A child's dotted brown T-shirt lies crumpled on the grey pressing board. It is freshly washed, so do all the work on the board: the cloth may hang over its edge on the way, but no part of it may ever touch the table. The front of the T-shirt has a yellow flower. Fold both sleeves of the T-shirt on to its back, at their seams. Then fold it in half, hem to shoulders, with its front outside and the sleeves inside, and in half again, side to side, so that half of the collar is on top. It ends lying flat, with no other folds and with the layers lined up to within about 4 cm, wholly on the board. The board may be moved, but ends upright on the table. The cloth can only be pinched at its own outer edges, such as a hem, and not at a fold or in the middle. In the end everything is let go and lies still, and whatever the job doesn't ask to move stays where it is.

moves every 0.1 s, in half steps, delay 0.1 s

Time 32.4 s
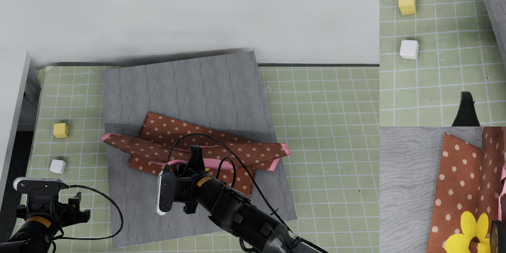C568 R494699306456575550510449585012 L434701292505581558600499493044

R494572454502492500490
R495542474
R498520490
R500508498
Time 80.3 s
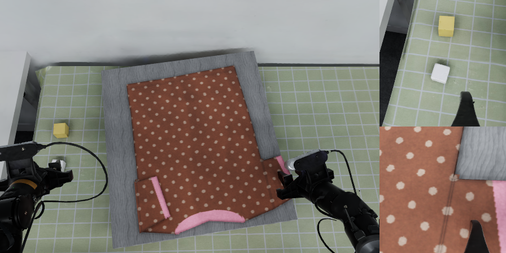C568 R563718311468578554592511537043 L421696308492581558599500514044

R506500504
R506500504
R504500504
hold
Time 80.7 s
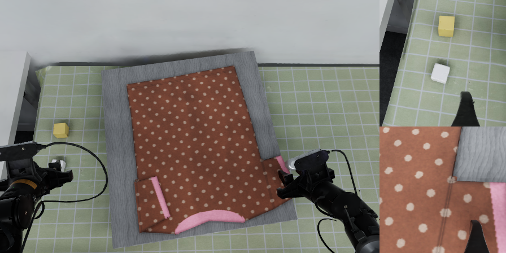C568 R564718312469577555592511536043 L421696308492581558599500514044

hold
hold
hold
hold
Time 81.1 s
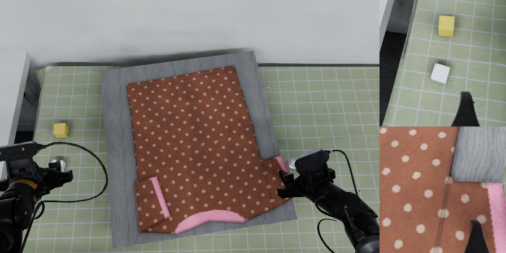C568 R564718312470577556593511536043 L421696308492581558599500514044

R500506504
R502510508
R502514510
R505518512
R505518512
R505518512
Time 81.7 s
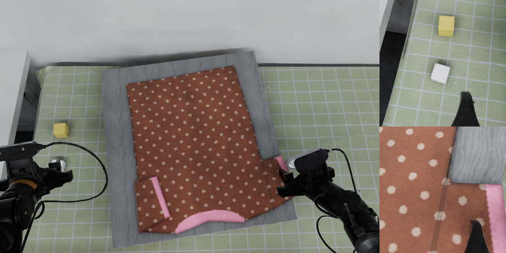C568 R564719313470577556593510536043 L421696308492581558599500514044

R505518512
R504518510
R504520508
R502522504
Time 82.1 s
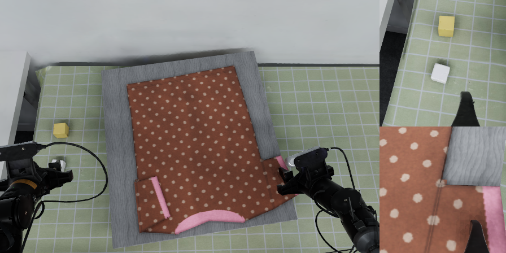C568 R565721315470577556593510536043 L421696308492581558599500514044

R502520502
R502522498
R500524498
R500524498
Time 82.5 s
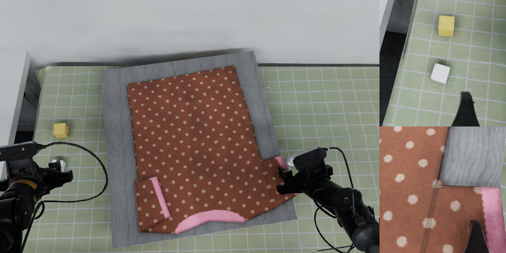C568 R565723316470577556593510536043 L421696308492581558599500514044

R500524498
R500524498
R500524496
R502528494
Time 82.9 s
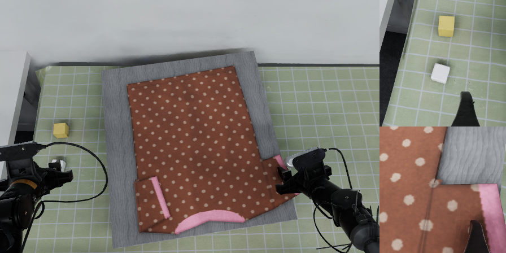C568 R565725316470576558593509536043 L421696308492581558599500514044

R500500500500500500500
R500500500
R500504498
R500504498
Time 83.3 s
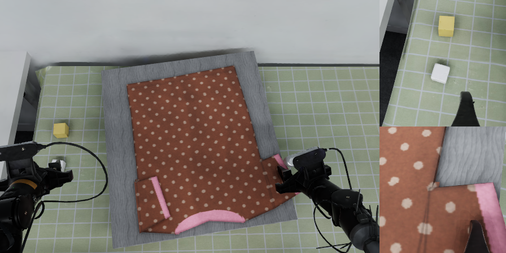C568 R565725317470576558593510535043 L421696308492581558599500514044

hold
hold
R498496492498498498500
R497488484494496498500
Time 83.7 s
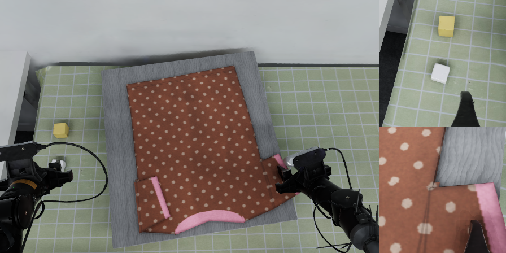C568 R565725317470576558593510535043 L421696308492581558599500514044

R497490486
R496492492
R494492498
R492490498
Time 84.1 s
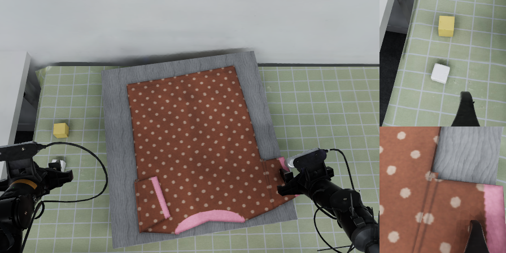C568 R567725315472578556593508535043 L421696308492581558599500514044

R490490498
R490490498
R492492500
R496494502
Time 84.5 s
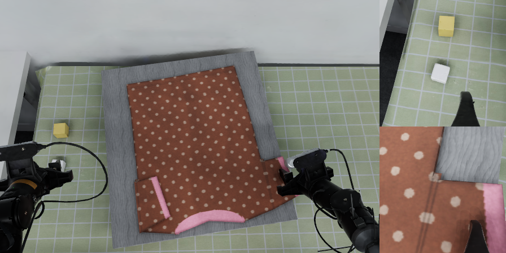C568 R566724315471578556593509536043 L421696308492581558599500514044

R498496502
hold
hold
hold
R500500500500500500484
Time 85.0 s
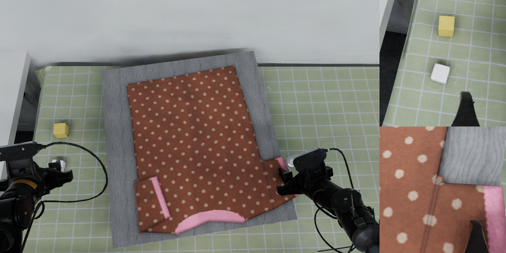C568 R565724315470578556593510536043 L421696308492581558599500514044

R500500500500500500484
R500500500500500500492
hold
hold
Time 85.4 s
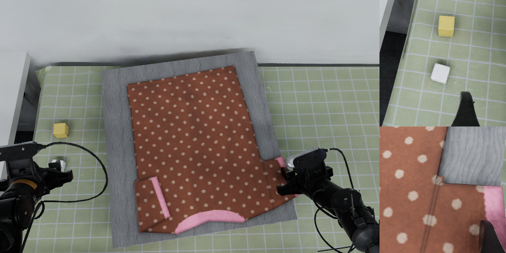C568 R565724315470578556593510536028 L421696308492581558599500514044

hold
R500500500500500500491
R500500500500500500491
hold
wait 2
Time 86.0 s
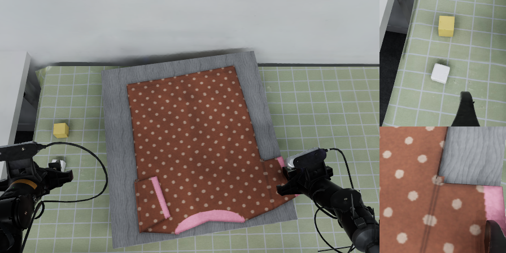C568 R565724315470578556593510536020 L421696308492581558599500514044

hold
R500500500500500500488
R500500500500500500488
R500500500500500500495
hold
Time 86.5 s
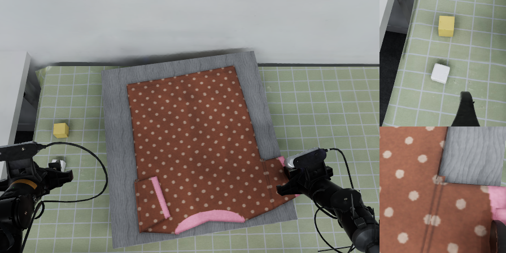C568 R565724315470578556593510536012 L421696308492581558599500514044

hold
hold
R500500500500500500488
hold
hold
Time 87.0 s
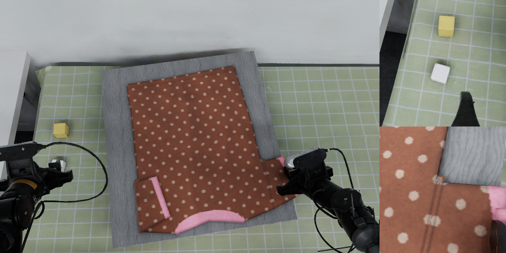C568 R565724315470578556593510536012 L421696308492581558599500514044

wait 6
R494484500492502500490
R494478500490504498490
R490462498482508499490
R478454493478512491490
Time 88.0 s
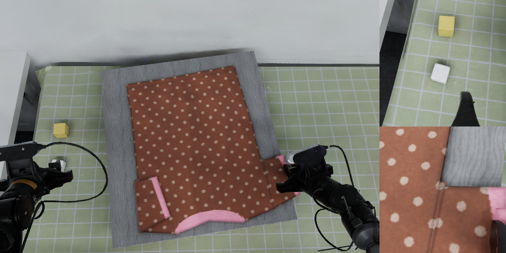C568 R564721315470579553593511535012 L421696308492581558599500514044

R478458493479514489490
R472450493479520481490
R452454492484526467490
R434458491490532456490
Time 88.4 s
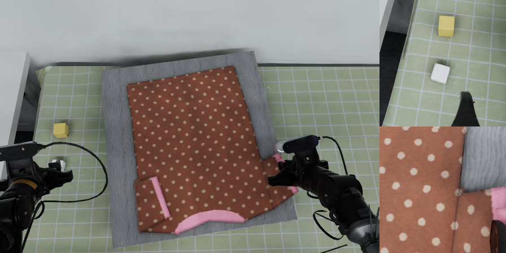C568 R558712314479587545596509528012 L421696308492581558599500514044

R432482491500534450490
R436502491509532445490
R448522492520522447490
R458530494530514449490
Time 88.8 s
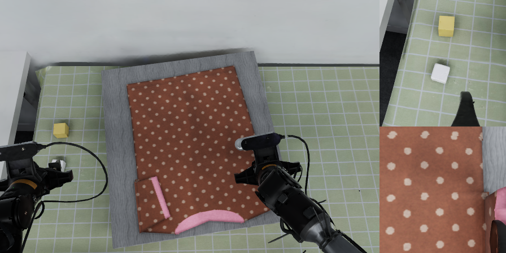C568 R545708312510588546597482514012 L421696308492581558599500514044

R470530497530508459490
R480528499530504465490
R494522498519502477490
R504516500509502486490
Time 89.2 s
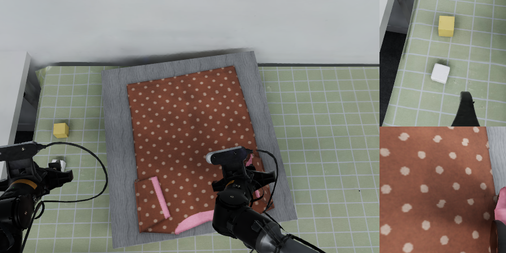C568 R538712312529575559592460506012 L421696308492581558599500514044

R506510500502500492490
R508510500500500494490
R508512500498500494490
R508512500498500494490
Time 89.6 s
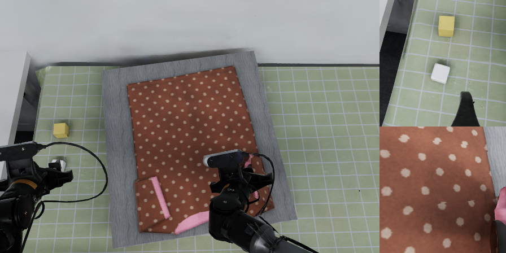C568 R537712312531573561591458504012 L421696308492581558599500514044

R506510498
R504506498
R504504500
hold
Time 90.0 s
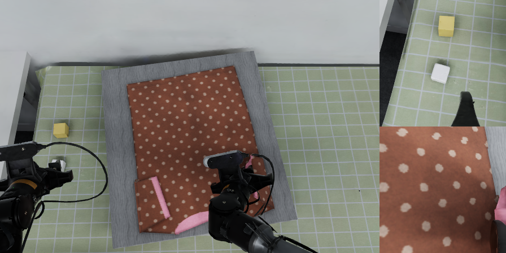C568 R538713311532573560590456505012 L421696308492581558599500514044

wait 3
R500500500500500500514
R500500500500500500510
R500500500500500500507
hold
